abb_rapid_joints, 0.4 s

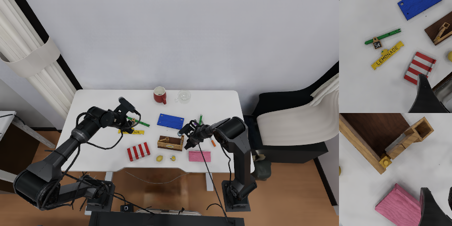R joints 32 117 -45 -33 12 22, 284 -142 89, 21 3 -98, 67 -73 13, 24. L joints -23 70 -55 0 52 17, 266 183 352, 38 -22 -90, -65 -76 -9, 30. Camera -135 -16 1090, 52 1 -85, 1 -100 -1
T_ROB_R: MoveAbsJ [32.4,117.5,-45.5,-32.6,11.9,22.5], vmax, fine, tool0;
T_ROB_R: g_MoveTo 23.6;
T_ROB_L: MoveAbsJ [-23.1,69.7,-54.7,-0.1,52.2,16.7], vmax, fine, tool0;
T_ROB_L: g_MoveTo 30.4;

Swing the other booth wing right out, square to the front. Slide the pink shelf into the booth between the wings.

T_ROB_R: MoveAbsJ [31.3,117.2,-43.4,-36.5,7.4,19.5], vmax, fine, tool0;
T_ROB_R: g_MoveTo 22.9;
T_ROB_L: MoveAbsJ [-26.8,81.4,-59.4,-1.0,47.8,20.2], vmax, fine, tool0;
T_ROB_L: g_MoveTo 29.6;
